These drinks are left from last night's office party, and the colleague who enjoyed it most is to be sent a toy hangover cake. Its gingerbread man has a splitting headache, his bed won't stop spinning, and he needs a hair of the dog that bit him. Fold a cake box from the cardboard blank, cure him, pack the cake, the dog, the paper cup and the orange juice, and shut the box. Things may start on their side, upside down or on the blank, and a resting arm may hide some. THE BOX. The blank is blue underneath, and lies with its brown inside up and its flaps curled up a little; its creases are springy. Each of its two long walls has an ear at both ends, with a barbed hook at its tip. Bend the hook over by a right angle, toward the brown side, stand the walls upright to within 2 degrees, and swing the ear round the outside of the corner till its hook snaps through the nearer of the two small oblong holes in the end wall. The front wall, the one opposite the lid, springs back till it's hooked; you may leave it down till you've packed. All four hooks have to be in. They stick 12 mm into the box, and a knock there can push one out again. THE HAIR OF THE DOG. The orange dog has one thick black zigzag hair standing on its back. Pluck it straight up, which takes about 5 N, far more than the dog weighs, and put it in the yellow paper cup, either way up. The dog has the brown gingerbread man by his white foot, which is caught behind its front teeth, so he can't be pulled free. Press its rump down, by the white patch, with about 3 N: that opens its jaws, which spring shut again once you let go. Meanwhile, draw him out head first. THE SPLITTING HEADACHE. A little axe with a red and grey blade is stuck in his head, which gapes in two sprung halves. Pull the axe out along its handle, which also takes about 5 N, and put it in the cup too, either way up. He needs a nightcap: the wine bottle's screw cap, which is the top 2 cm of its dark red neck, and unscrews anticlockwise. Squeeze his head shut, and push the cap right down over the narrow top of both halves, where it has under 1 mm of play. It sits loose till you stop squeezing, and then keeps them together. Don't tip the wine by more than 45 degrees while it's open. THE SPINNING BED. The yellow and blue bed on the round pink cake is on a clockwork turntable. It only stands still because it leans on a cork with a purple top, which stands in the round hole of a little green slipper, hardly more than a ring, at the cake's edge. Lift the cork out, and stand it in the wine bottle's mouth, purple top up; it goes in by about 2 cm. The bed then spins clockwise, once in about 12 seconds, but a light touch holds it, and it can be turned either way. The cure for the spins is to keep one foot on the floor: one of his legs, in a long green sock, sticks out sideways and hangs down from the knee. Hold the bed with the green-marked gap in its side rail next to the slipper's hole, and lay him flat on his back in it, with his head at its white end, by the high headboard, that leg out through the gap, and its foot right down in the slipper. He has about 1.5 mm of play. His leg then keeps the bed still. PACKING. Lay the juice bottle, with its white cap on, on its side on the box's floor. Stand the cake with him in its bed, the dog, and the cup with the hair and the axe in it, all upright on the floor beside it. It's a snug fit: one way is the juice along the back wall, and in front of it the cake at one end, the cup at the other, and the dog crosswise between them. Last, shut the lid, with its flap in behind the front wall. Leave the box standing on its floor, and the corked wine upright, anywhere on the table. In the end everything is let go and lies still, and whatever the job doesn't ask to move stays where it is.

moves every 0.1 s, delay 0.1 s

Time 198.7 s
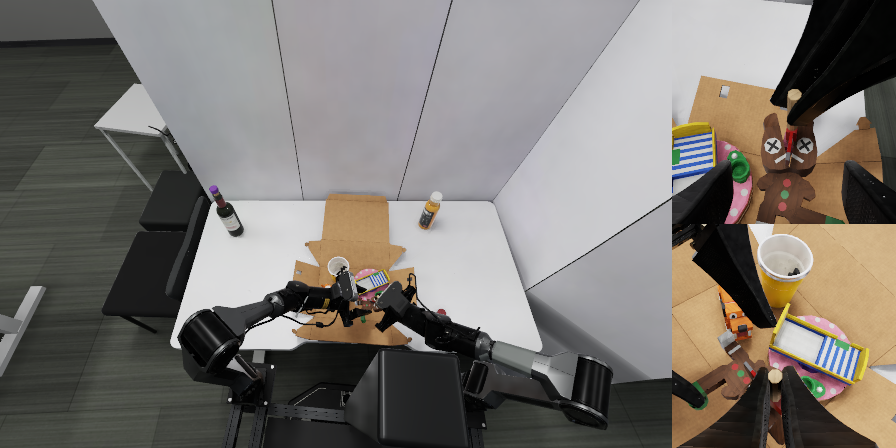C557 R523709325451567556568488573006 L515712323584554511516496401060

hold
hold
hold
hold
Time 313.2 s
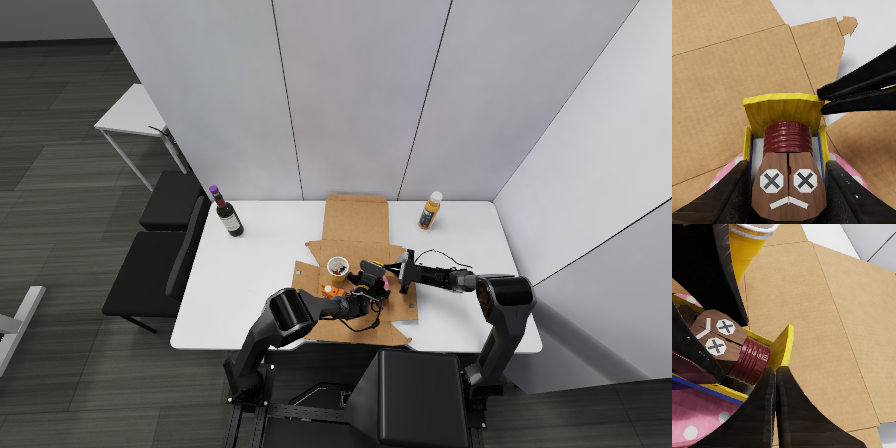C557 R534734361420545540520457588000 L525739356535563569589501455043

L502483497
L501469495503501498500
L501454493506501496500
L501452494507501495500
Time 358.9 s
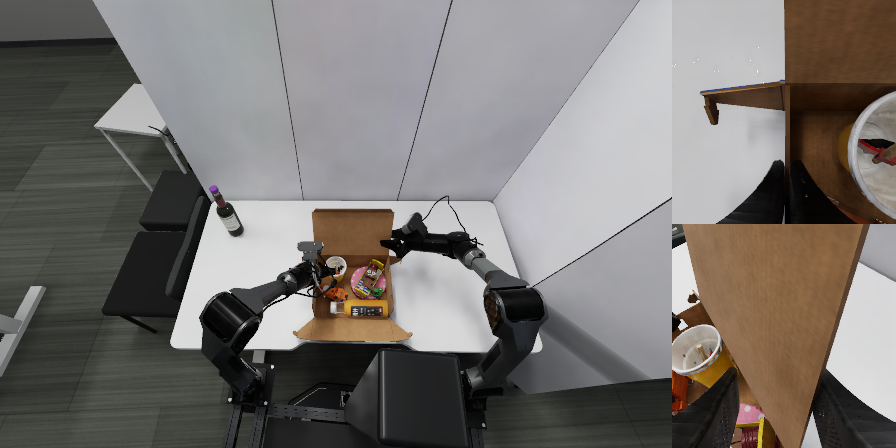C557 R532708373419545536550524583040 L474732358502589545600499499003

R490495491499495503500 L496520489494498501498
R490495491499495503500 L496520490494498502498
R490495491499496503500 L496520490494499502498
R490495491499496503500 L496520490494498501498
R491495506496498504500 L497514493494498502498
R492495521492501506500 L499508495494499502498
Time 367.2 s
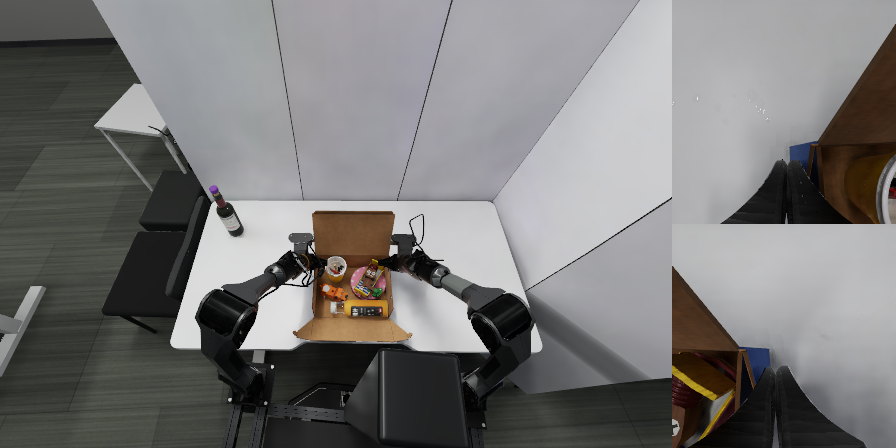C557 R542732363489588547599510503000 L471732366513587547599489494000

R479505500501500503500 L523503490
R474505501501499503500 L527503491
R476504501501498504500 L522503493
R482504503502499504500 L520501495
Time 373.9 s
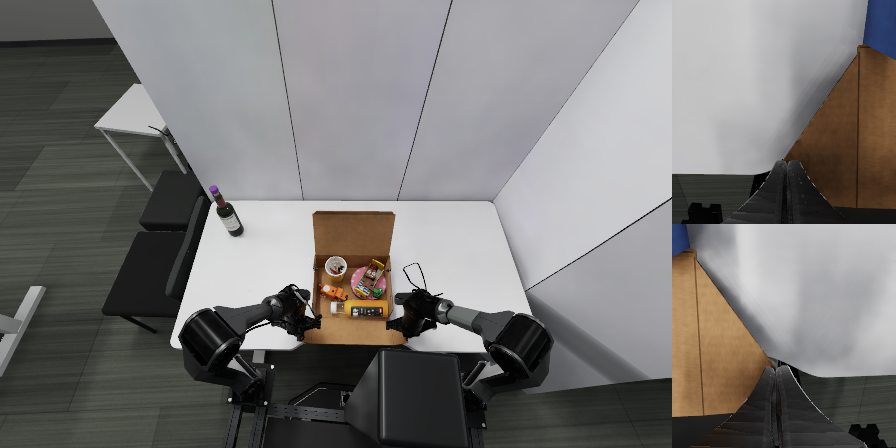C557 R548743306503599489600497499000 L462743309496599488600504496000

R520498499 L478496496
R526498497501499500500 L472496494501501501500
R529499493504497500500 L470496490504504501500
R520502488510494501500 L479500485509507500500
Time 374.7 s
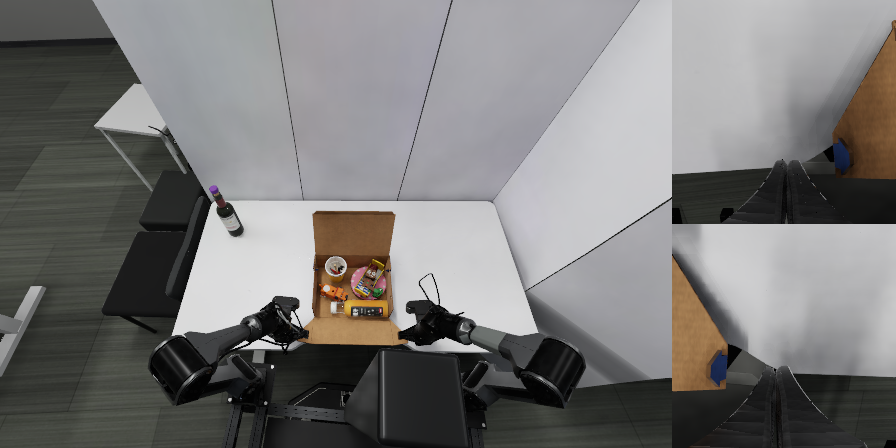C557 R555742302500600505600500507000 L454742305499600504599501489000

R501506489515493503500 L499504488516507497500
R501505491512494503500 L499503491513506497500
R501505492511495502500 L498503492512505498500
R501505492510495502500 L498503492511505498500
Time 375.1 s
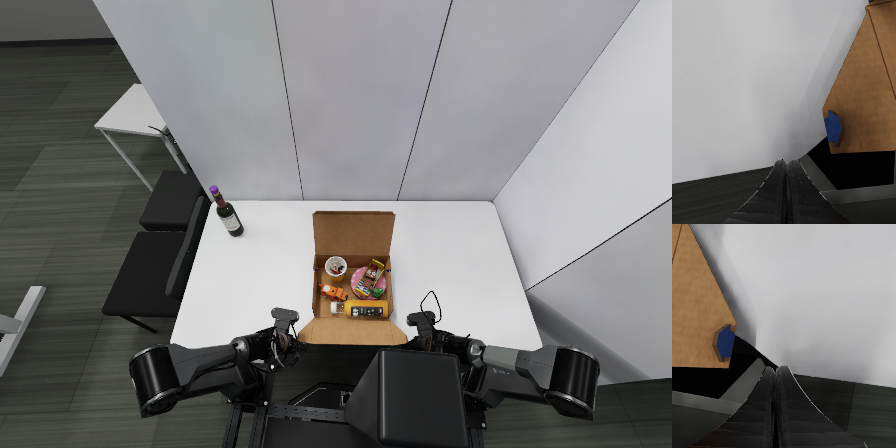C557 R555743299495597522599501515000 L455743301504598520598500480000

R502505492510495502500 L497503492511504498500
R502504493509496502500 L497503494510503499500
R503503495506498501500 L496502497506501500500
R504503498 L494501500504500501500
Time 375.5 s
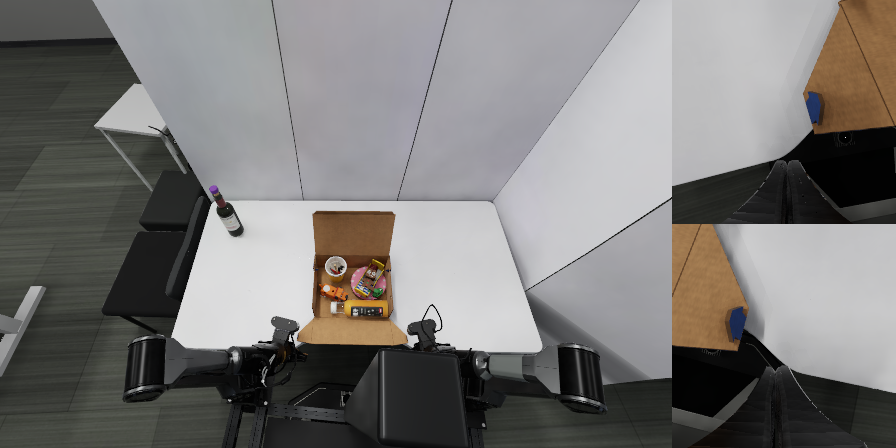C557 R554744297491594533598502521000 L456743298510595530597498474000

R504503499 L492501501502500502500
R505503499 L491502502502500503500
R505503499 L491502502502500503500
R505503499 L491502502502500503500
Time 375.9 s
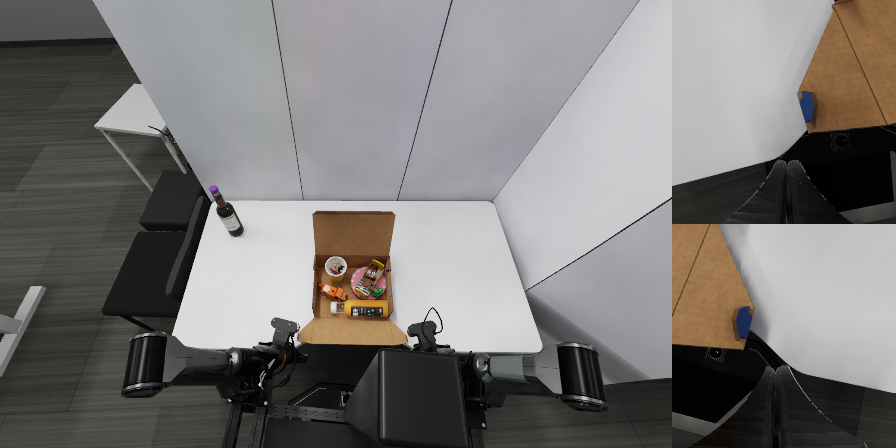C557 R553744296490593535598503520000 L457743298511594531597497474000

R505503499 L491502501501500503500
R505503499 L491502501501500503500
R505503499 L491502501501500503500
R506503499 L492502501
R505503499 L492502500
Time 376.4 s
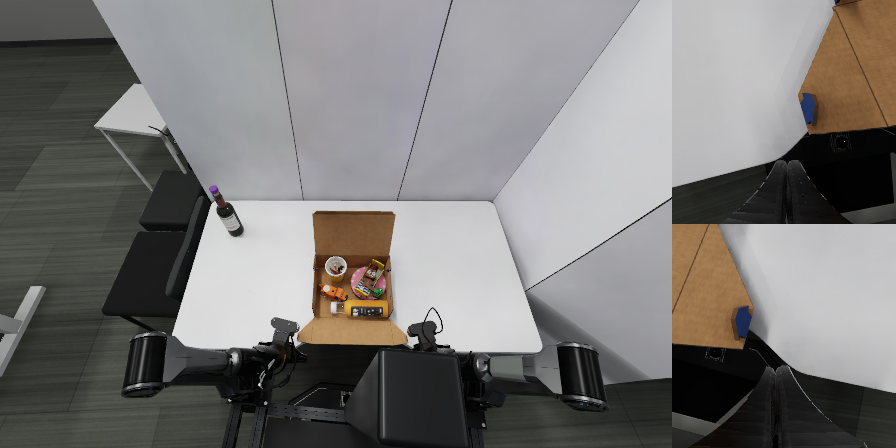C557 R554744296490593535598503520000 L457743298511594532597497474000

R503502499 L492502500
R502501500 L491502501501500503500
R502501500 L491502501501500503500
R502501500 L491502501501500503500
R502501500 L492502501
R502501500 L492502500
R502501500 L492502500
R502501500 L491502501501500503500
R502501500 L491502501501500503500
L491502501501500503500
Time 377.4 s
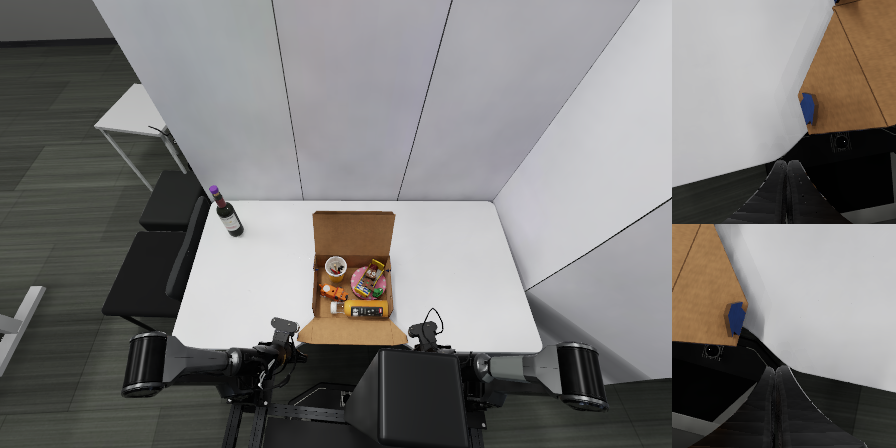C557 R554745296491593534598502521000 L457743298511594532597497474000

L492502501
L492502501
L493501501
L493501501
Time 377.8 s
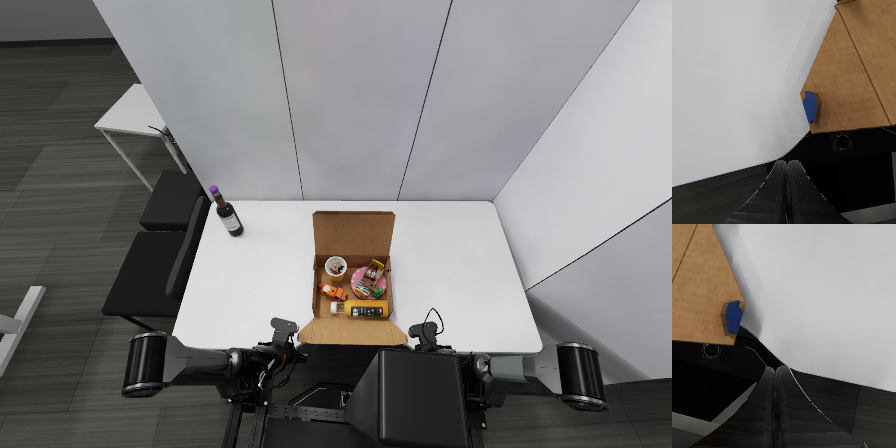C557 R555745296491594534598502521000 L456743298511594532597497474000

L493501501
R490506499 L501507501
R480511498 L508514501
R471514498 L518517501
R465513498 L527516501498501500500
R473499507 L523502508499501499500
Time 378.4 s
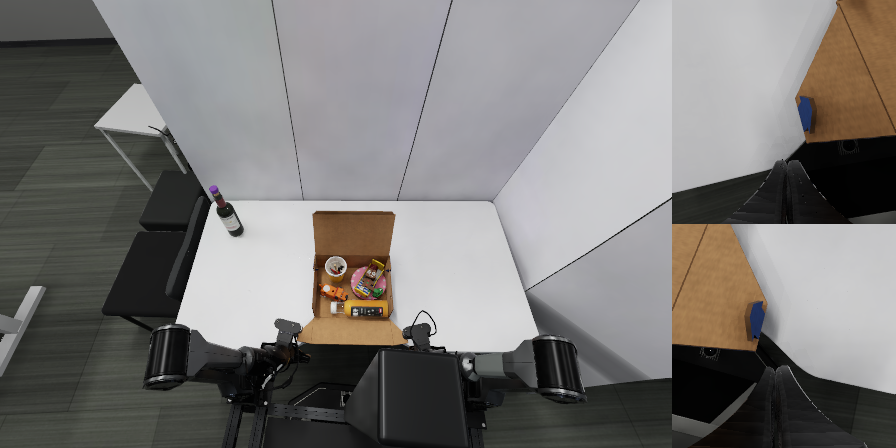C557 R550748296492594534598500522000 L459747299508594532597500475000

R483487515 L515488516501501499500
R492478521 L505479521
R498474523 L499474523
R500474525 L497474526
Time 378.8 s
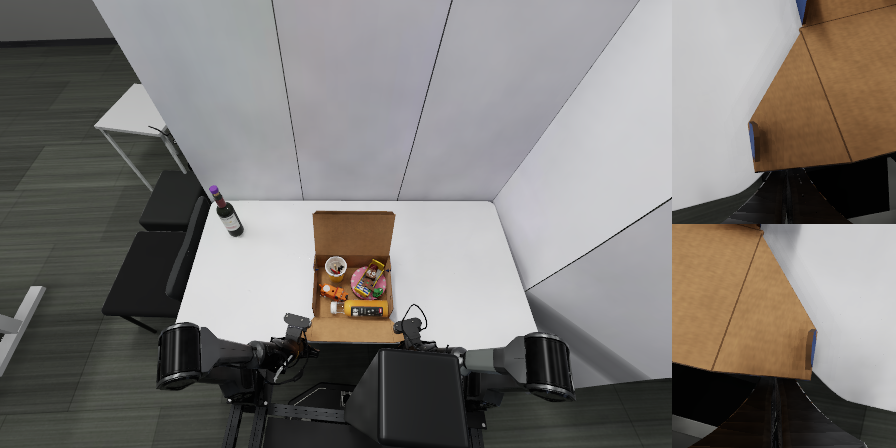C557 R544745300490593534597502522000 L465744303510594532597498474000

R500475527 L496476527
R500479529 L497480529
R499481531 L497482530
R499485532 L498486532
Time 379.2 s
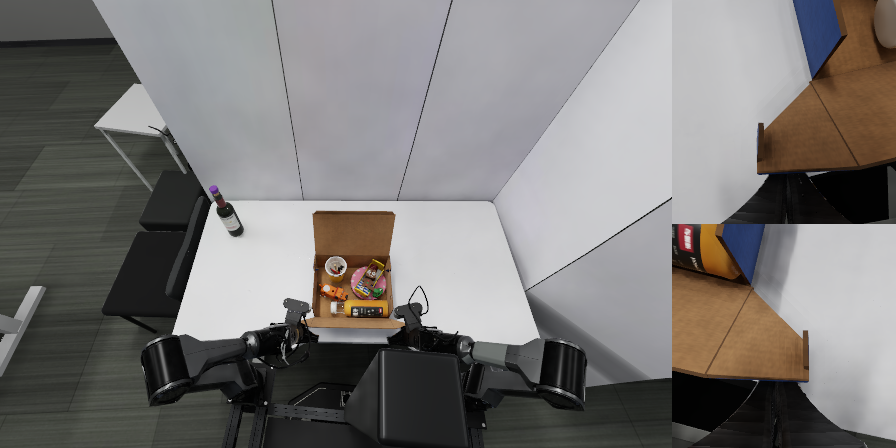C557 R545739308491594534598501522000 L464738310509594532597499475000

R498488533 L499489533
R500493529496505500500 L497494529496496501500
R502496525491510499500 L494496524492491502500
R503497520488513498500 L495498519489488502500
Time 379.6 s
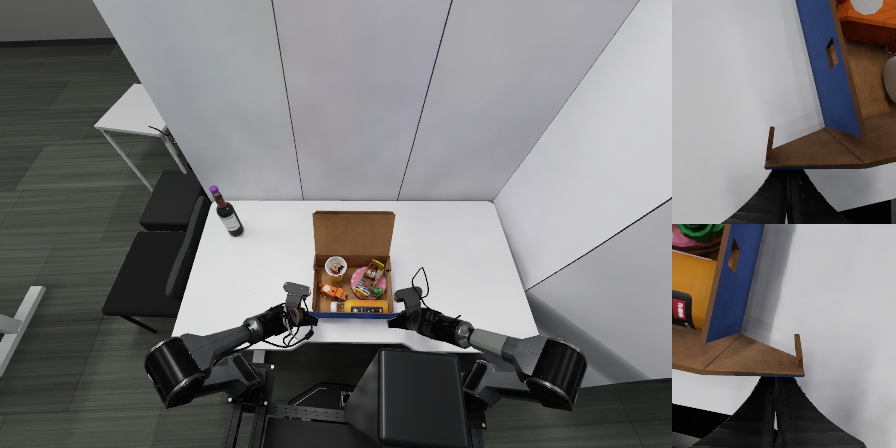C557 R546735319492594533598501519000 L464734322508595531597499477000

R502498517487513498500 L496499516488488502500
R496498516491509499500 L501499515492492502500
R490498516496505501500 L506499515496496501500
R485498516499502501500 L511499515
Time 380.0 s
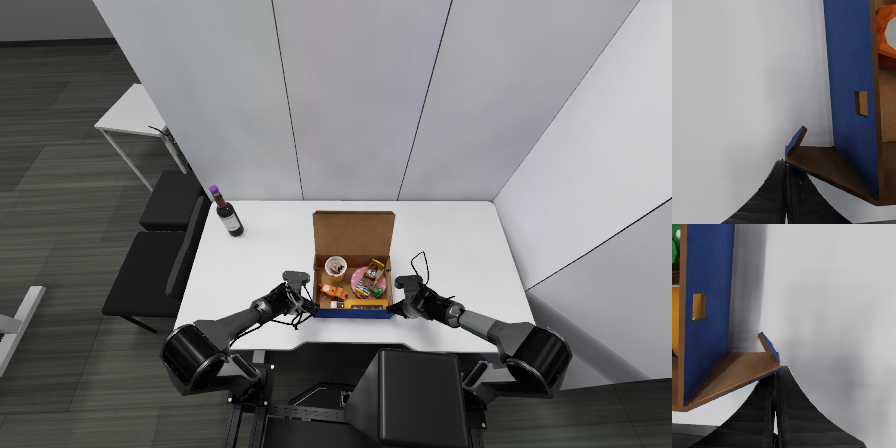C557 R547735324498598522600500508000 L463734327503598521599500489000

R482498516 L514499515
R480497517 L515498515
R480496517 L515497516
R478496513 L519497511
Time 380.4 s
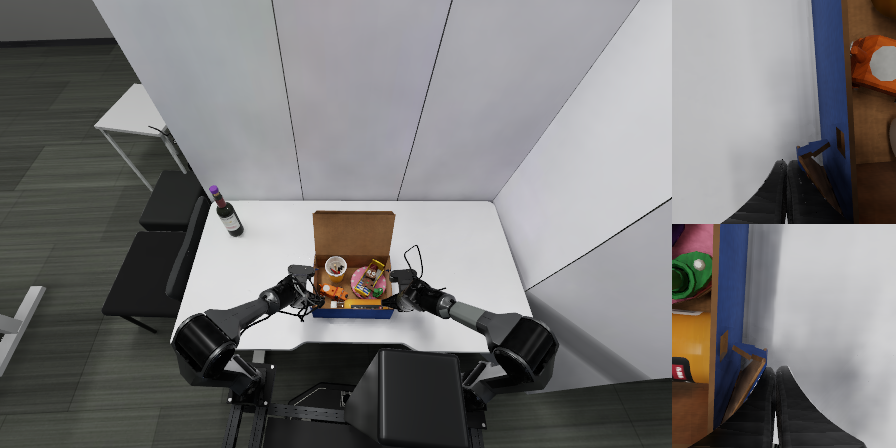C557 R543735328499598521600499507000 L467734332502598520599501489000

R476496508 L521498507
R474497504500501503500 L523498503
R471497503500501503500 L524499502
R476497503501501503500 L519499501
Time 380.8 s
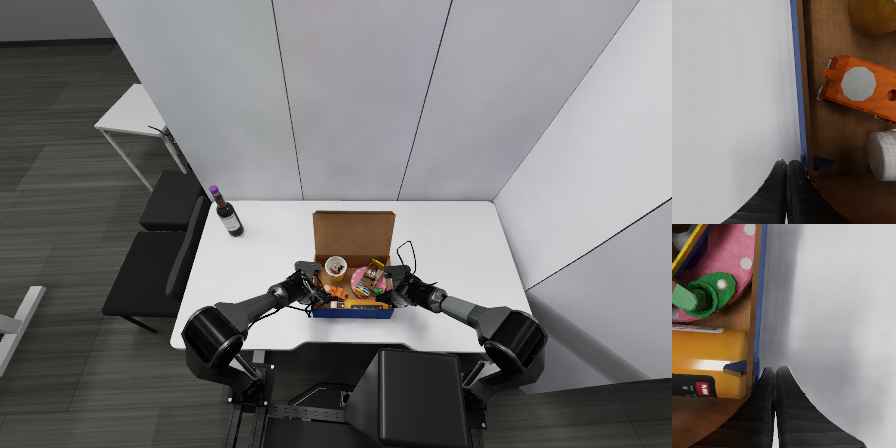C557 R540734331501598520600497507000 L471734334500598519599502490000

R477497503501501505500 L518499502501500497500
R476497503502500507500 L518499502502500495500
R476497504502500507500 L518499502502500495500
R491497501502500507500 L504498499502500495500
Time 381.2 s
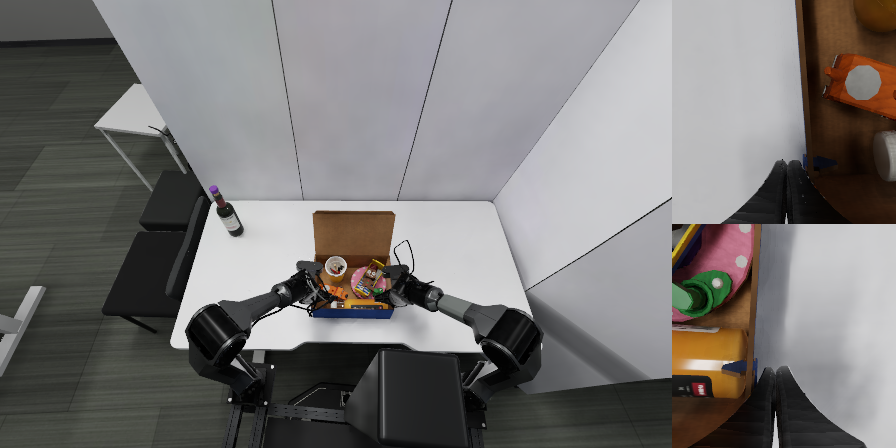C557 R540734331504598519600494506000 L471734334497598518599505490000

R503497498502500508500 L492498496502500495500
R511497497502500507500 L484499494502501495500
R511498496501501505500 L484499494501501497500
R508482491 L489482490
R503465486 L495465485
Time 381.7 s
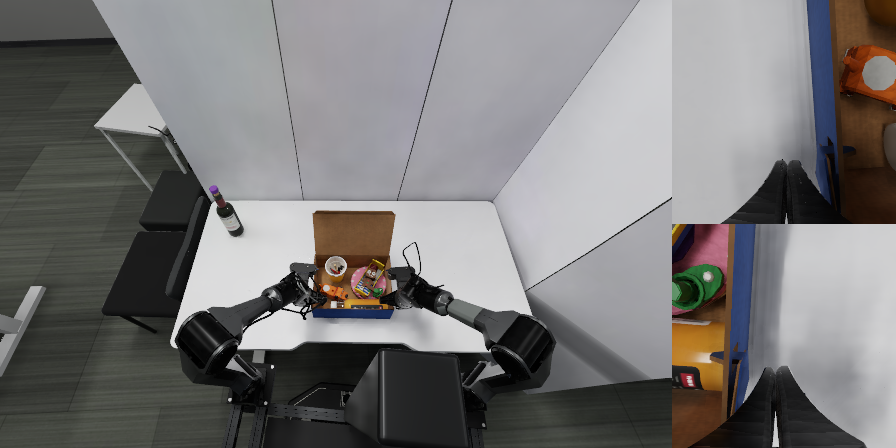C557 R543733329499598522600500507000 L467733333501598520599501490000

R500469487 L496469487
R499481491 L498482490
R496492496 L500494495
R495495499 L501497498
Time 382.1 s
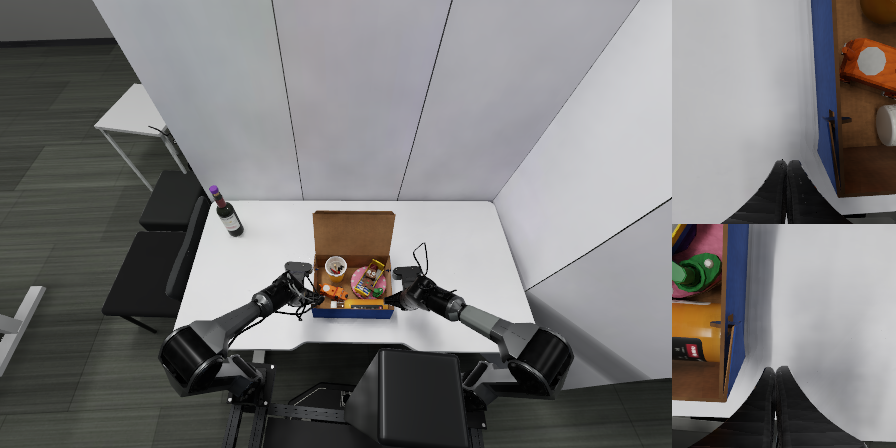C557 R545726326499598522600500506000 L465726330501598520600500490000

R495495500 L501497498
R495496500 L501497498
R495496500 L501497498
R495496500 L501497498
R495496499 L501497498
R495496499 L501498499
R496496500
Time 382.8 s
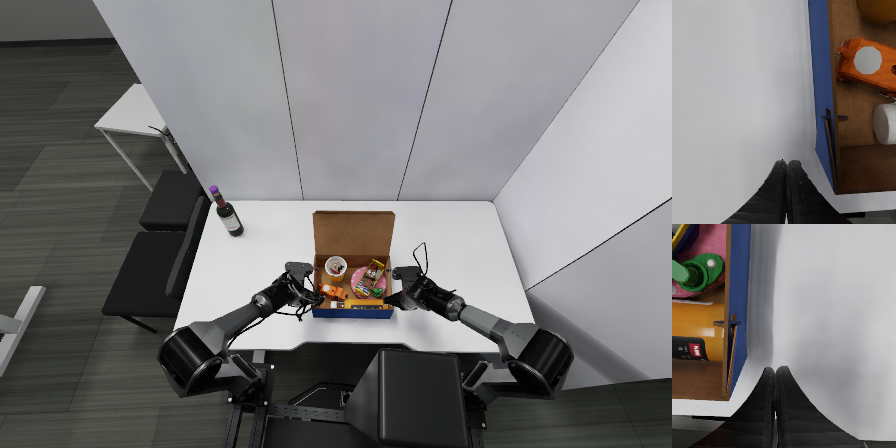C557 R544726326499598522600500506000 L466725329502598520599500490000

R497496500
R497497500
R497497500
R497497500
R497497500
R497497500
R497497500
R498498500
hold
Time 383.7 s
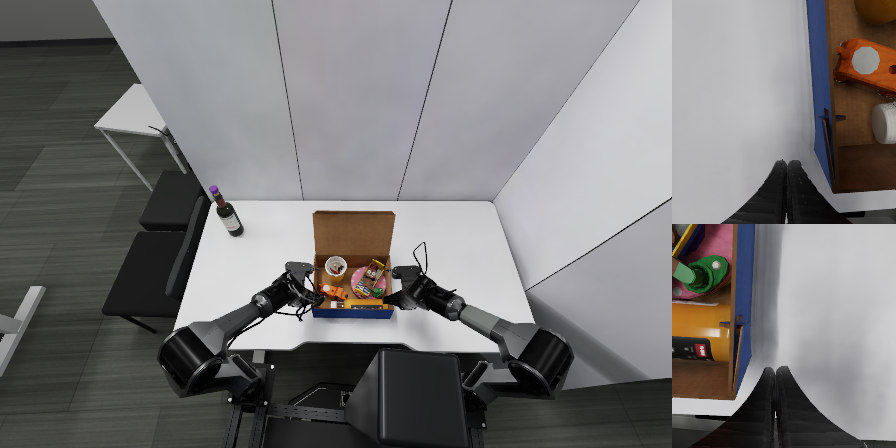C557 R543725326498598522600501505000 L466725329502598520599500490000

hold
hold
R500485504502499502500 L504499498504504499500
R501471508504498503500 L508498497507507498500
R502461511505497504500 L510498495509509497500
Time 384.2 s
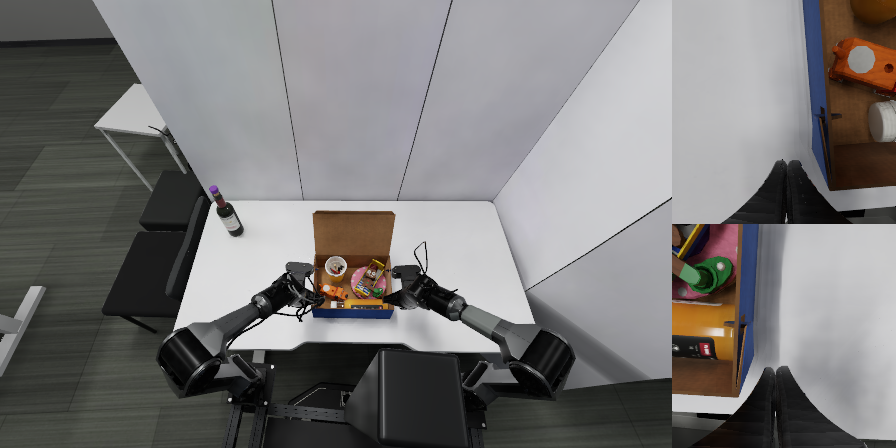C557 R543723327496597523600503506000 L467724329503598522599499488000

R497463519508496506500 L510499496511510497500
R492467525511495507500 L511499497512511496500
R488474526511495508500 L510500498511510497500
R486474529512494508500 L511500498511510497500
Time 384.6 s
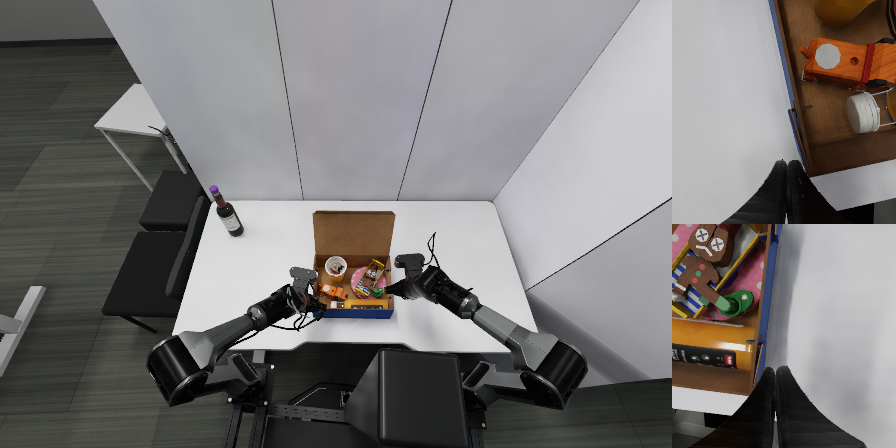C557 R542711332489595530599507512000 L470723327510595531597498476000

R485472532514494509500 L511499497511510496500
R485471532514494508500 L511499497511510496500
R485470533515495508500 L512499496511510496500
R485469534515495508500 L512499496511510496500
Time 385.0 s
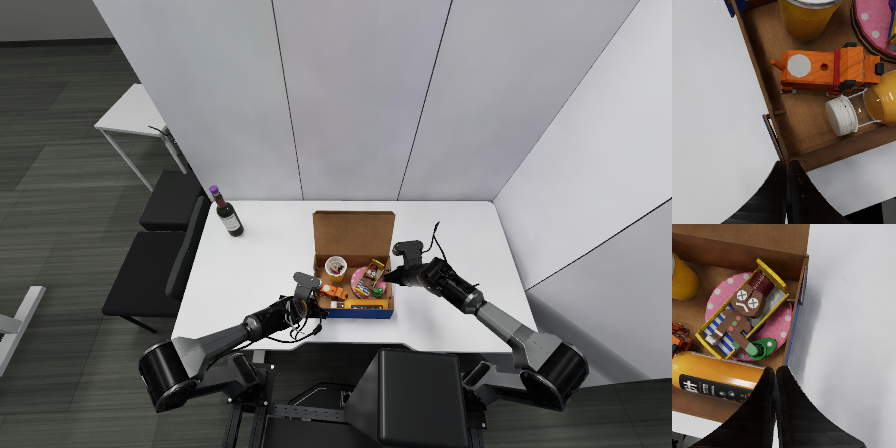C557 R537703341479588542597513520000 L474722325517590540593498464000

R486470534515495507500 L512499496511510496500
R487471535515495506500 L514505496510510496500
R488471536515495505500 L517511496509509496500
R488471537515495505500 L519514496508508496500
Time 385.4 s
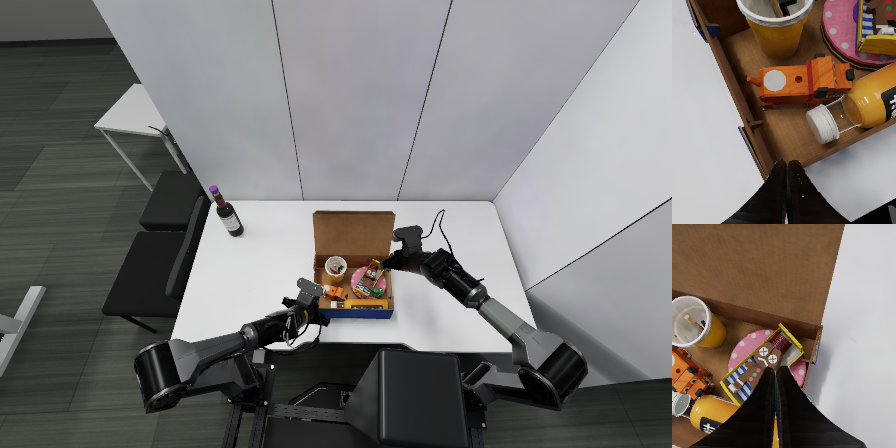C557 R534693351471579554595516528000 L477722324525584548589499454000

R490470537516496504500 L513512497505506498500
R491469536516496504500 L507509497502503499500
R492469536517497503500 L502507497
R494468536517497502500 L500508497
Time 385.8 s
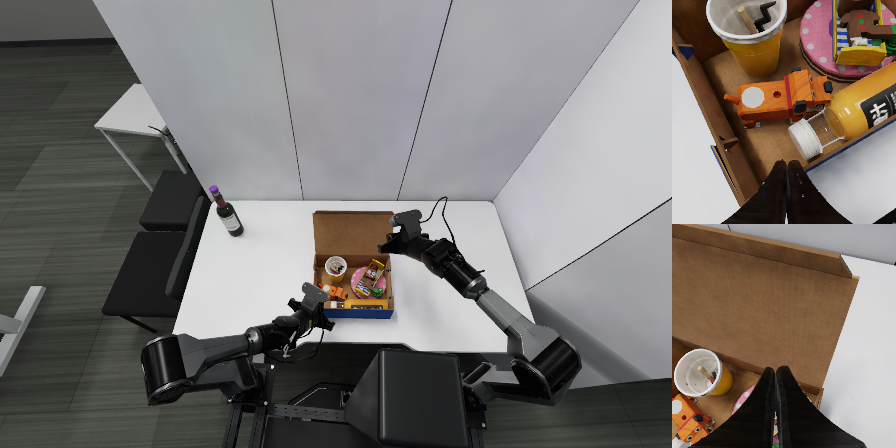C557 R531685361465569563593515535000 L481723324531579552586500450000

R495468536517497502500 L499508497
R496468536517497502500 L499508497
R497469537518498501500 L499507497
R497469538518498501500 L499507497
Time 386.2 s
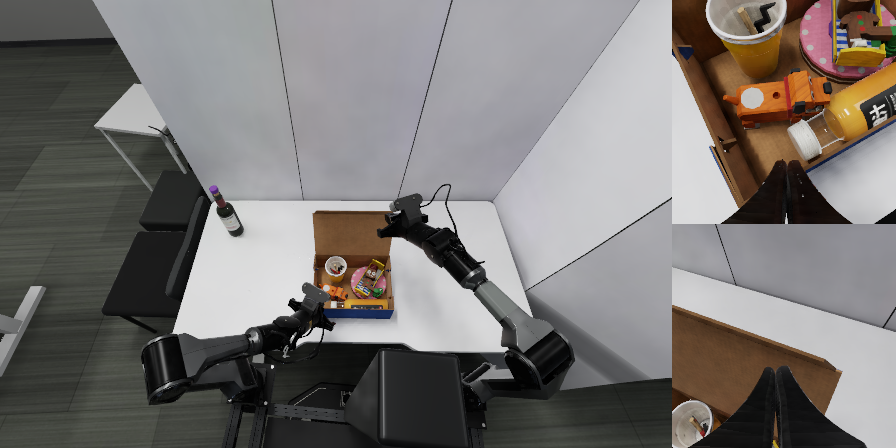C557 R529673373461555574591509541000 L482724324531579553586500450000

R498472535517499501500 L499506497
R496488533513499501500 L499505498
R493503530508500501500 L499505498
R492512527505500501500 L500504498
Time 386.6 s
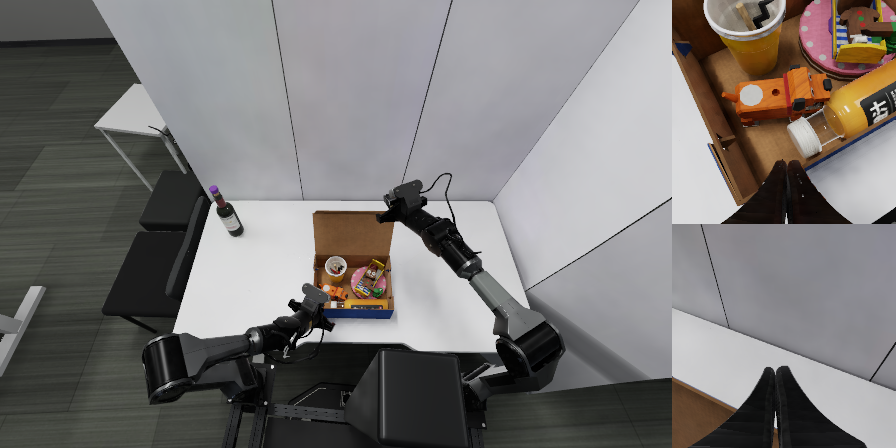C557 R528666383459543581590503544000 L481724324531579552586500450000

R495510519503500501500 L500504498
R497508515503500501500 L500504498
R497506513503500501500 L500504498
R497506513 L499504498
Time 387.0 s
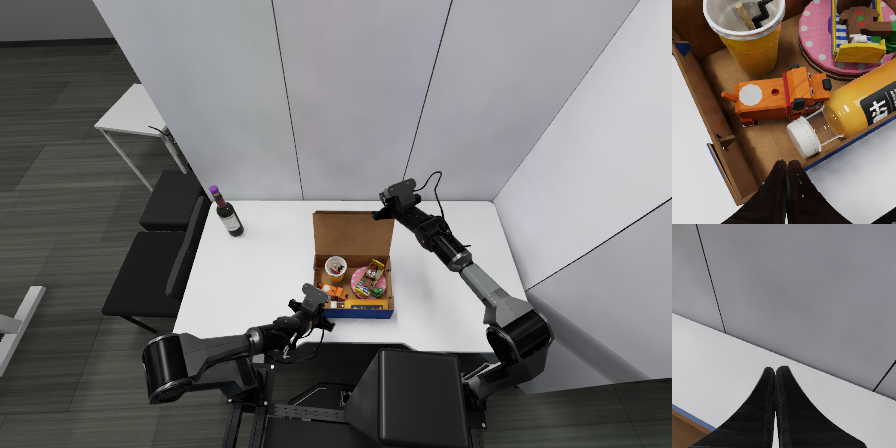C557 R526671388459542581590502544000 L482724324531579552586500449000

R497507512 L499504498
R498506511 L499504499
R498505510 L499504498
R499505510 L499504498
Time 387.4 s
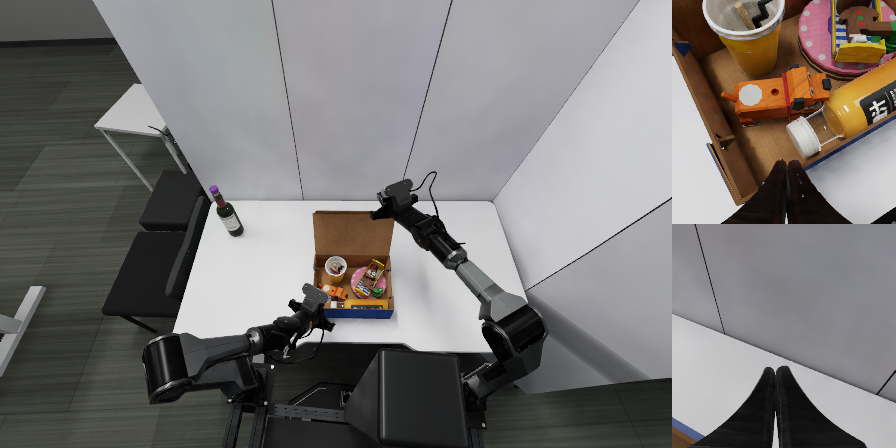C557 R525674390459541581589501545000 L482724324531579552586500449000

R499504510 L499504499
R500502509 L499504498
R500500507 L499504498
R501499506 L499504499
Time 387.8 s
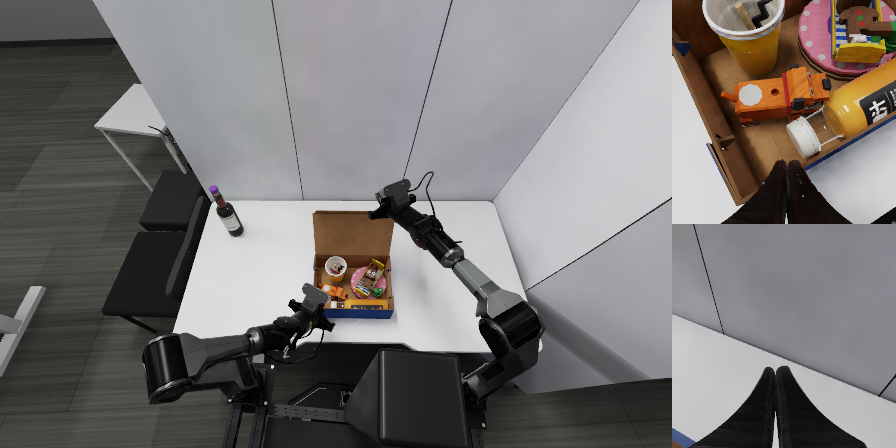C557 R524675392459541581589501545000 L482724324531579552586500449000

R501498505 L499504499
R501498505 L499504498
R501499505 L499504499
R501499505 L499504499
R501499505 L499504498
R501499505 L499504498
R501499505 L499504499
R501499504 L499504499
R501499503 L499504498
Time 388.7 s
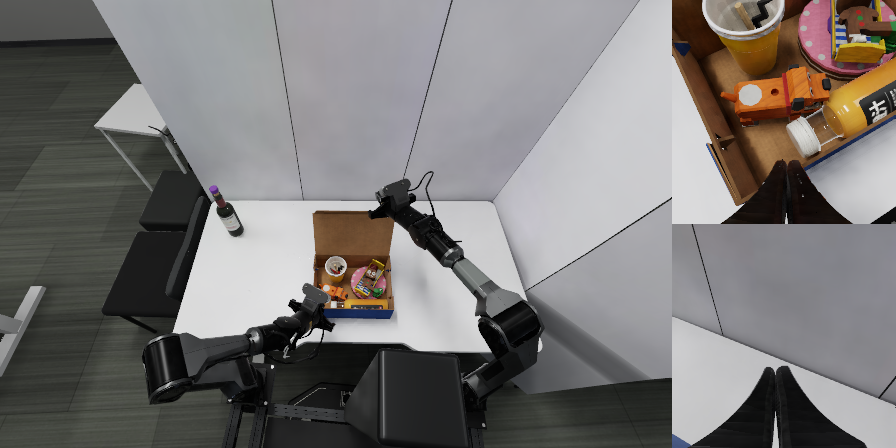C557 R524675392459541582589501545000 L482724324531579552586500449000

R501499503 L499504498
R501499503 L499504499
R501499503 L499504499
R501499503 L499504498
R501499503 L499504498
R501500503 L499504499
R501500502 L499504499
R501500502 L499504498
R501500502 L499504498
R500500502 L499504499
L499504499
L499504499
L499504498
R501503497 L499506498
R502508493 L499508499
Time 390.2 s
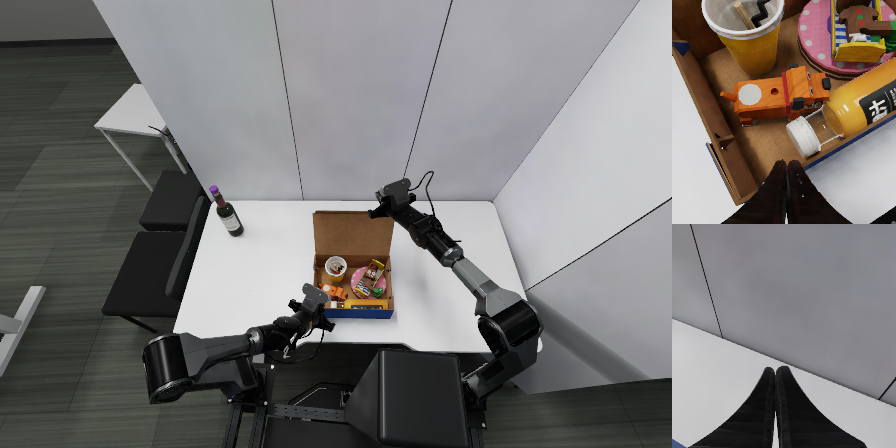C557 R524675393459540582590502544000 L482724323531580552586500449000

R502512489 L499509499
R502513485500499499500 L499509499
R502512487 L499506499
R500512490 L499504499
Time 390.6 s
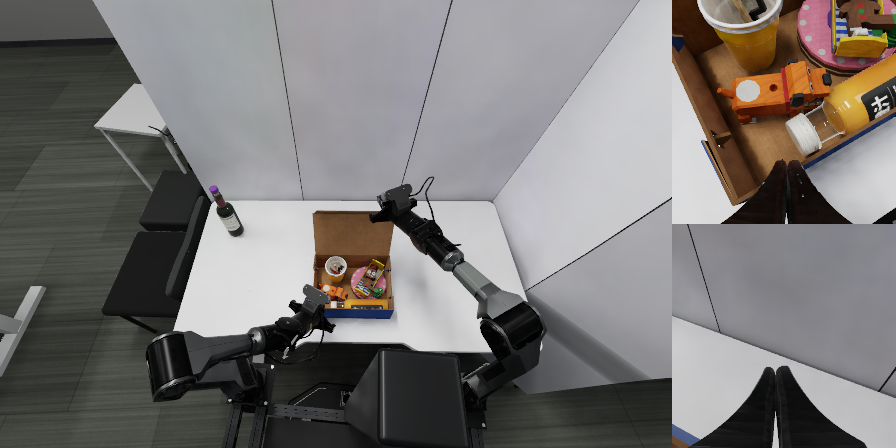C557 R526678391459539582590502543000 L482726323531580552586500449000

R499517494 L499503500
R499523497 L499503499
R500529498493499495500 L499503499
R501534499487500492500 L498503500
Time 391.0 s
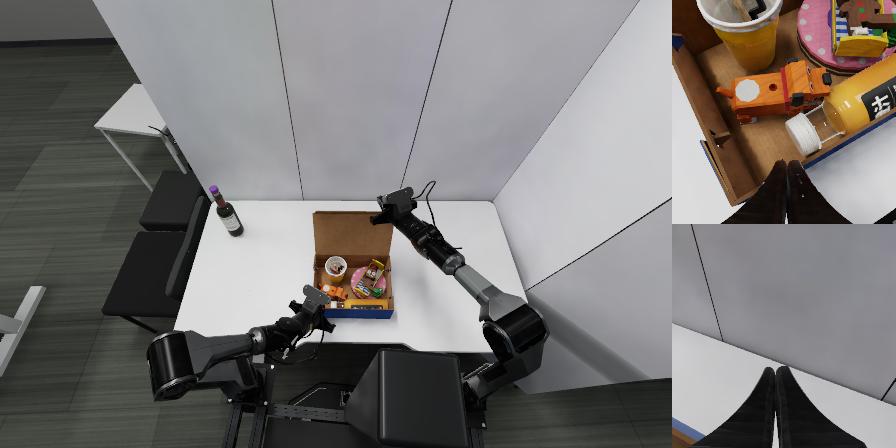C557 R526678390458535584590502544000 L482726323531580552586500449000

R502537498480500487500 L498503499
R502540496474500485500 L498503499
R502541491470499484500 L498503499
R503542486469498483500 L498502500
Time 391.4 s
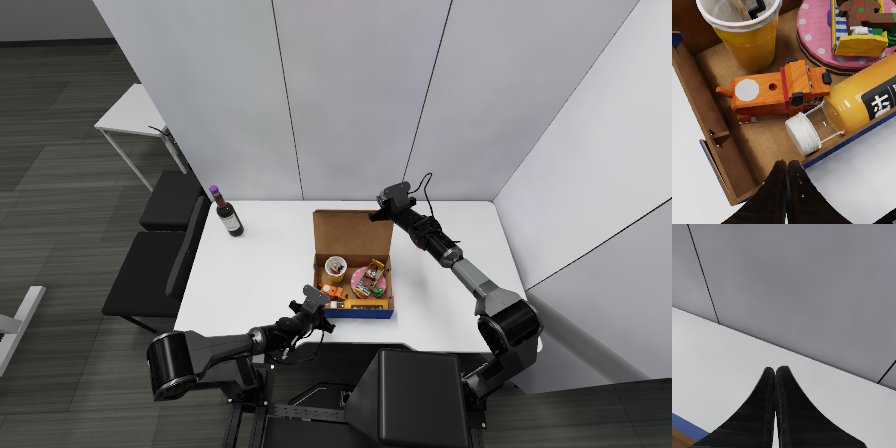C557 R526679392461545580590502543000 L482727323531580552586500449000

R503540473472497484500 L499502500
R502536461475495486500 L499502499
R500529452482494489500 L499502499
R499526446486493492500 L499502500
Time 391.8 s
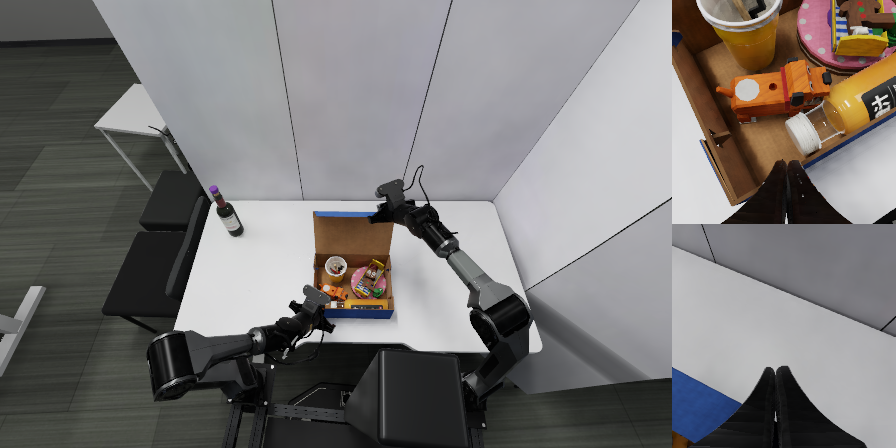C557 R526685388467567566590502544000 L482727323531580552586500449000

R499527454488494493500 L498502500
R498532453489494494500 L498502500
R497537449490493494500 L499502500
R498538454490493494500 L499502499
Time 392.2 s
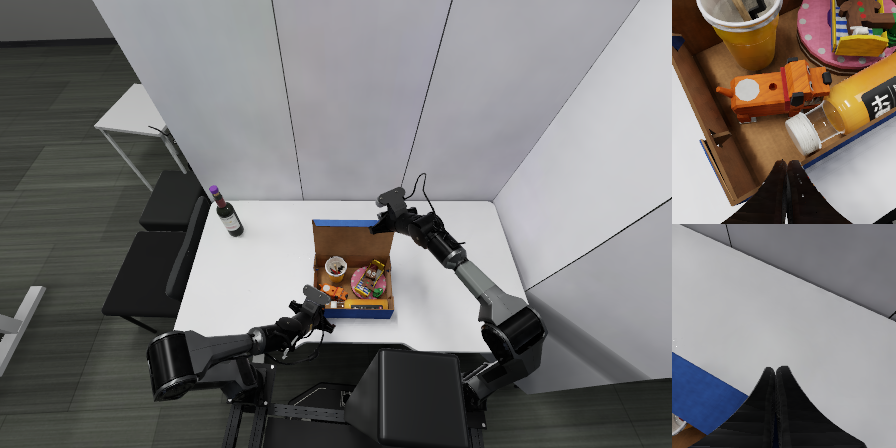C557 R526683377464569563588501548000 L482727323531580552586500449000

R497545453490493494500 L499502499
R497552449490492494500 L499502500
R497550456490493493500 L499502500
R498555453489492492500 L498502500
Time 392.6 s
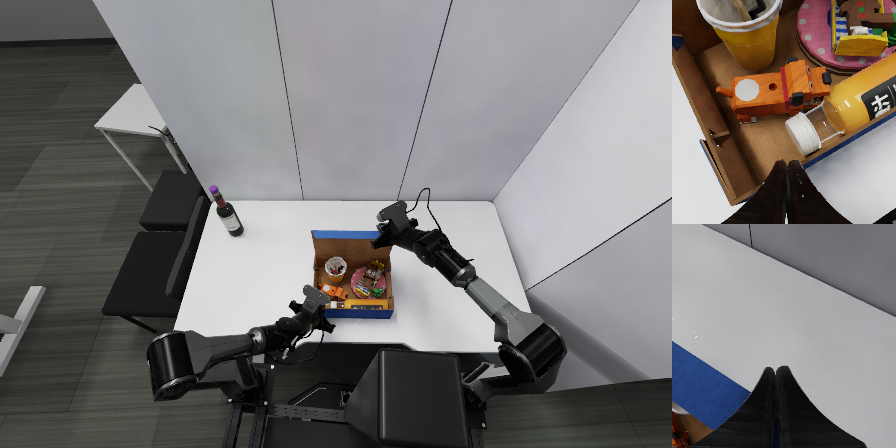C557 R524683367459564564585501553000 L482727323531580552586500449000

R501562449487492490500 L498502500
R503558456487494490500 L499502500
R506555467486496489500 L499502499
R508555464486495488500 L499502499
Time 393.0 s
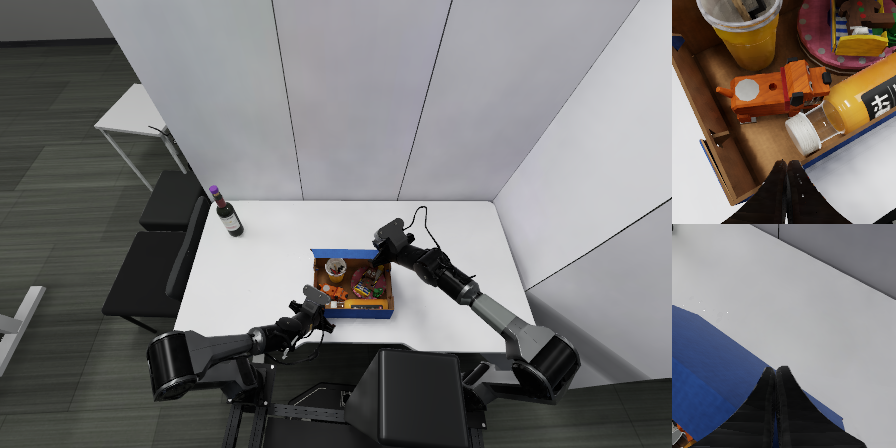C557 R521688357454564561581502559000 L482727323531580552586500449000

R508553456487492488500 L499502500
R507543461489493490500 L499502500
R506539462490493490500 L498502500
R506541462489493489500 L498502500
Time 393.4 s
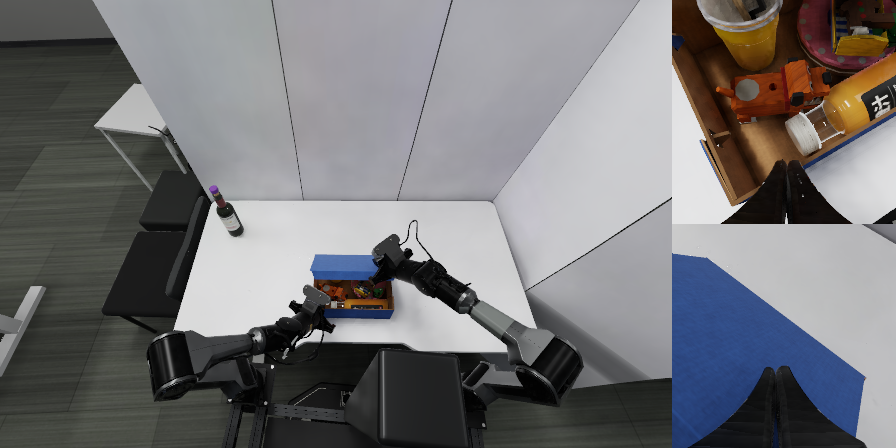C557 R522699348456573553577502563000 L482727323531580552586500449000

R506536467490494490500 L499502500
R505540470489494490500 L499502499
R505545472488495489500 L499502499
R505551473487495487500 L499502500
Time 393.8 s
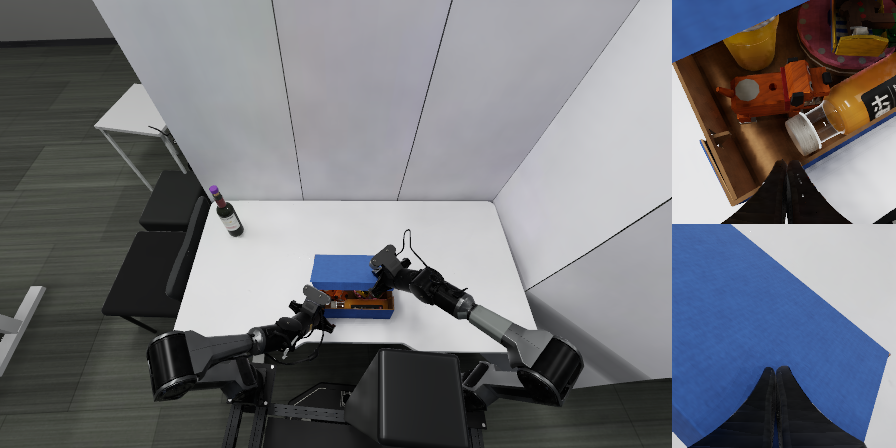C557 R521705342457578546574501567000 L482727323531580552586500449000

R505555474487496487500 L498502500
R505550477488497489500 L499502500
R505547478490498490500 L499502500
R504543480491498491500 L499502499
